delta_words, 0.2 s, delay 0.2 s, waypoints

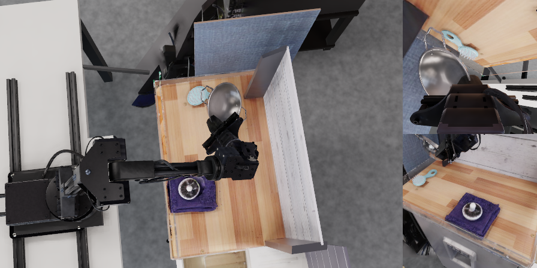R 30 945 216, -36 66 66, -69 29 -66, 5. Camera 1049, 0 98 20, 100 0 0

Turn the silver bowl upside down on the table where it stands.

R left 2 up 15 away 1 tipnear 3 cw 24 tipleft 38 close 5
